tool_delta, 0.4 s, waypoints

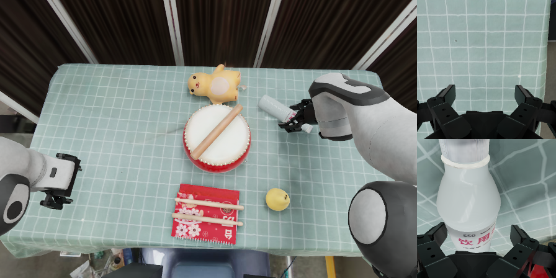R 302 806 399, -48 82 32, -58 -2 -82, 85. L -398 691 118, 0 100 0, -9 0 -100, 84. Camera 844, 0 93 36, 100 0 0

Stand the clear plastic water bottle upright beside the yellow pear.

R499491507503502499499 L500500500500500500501
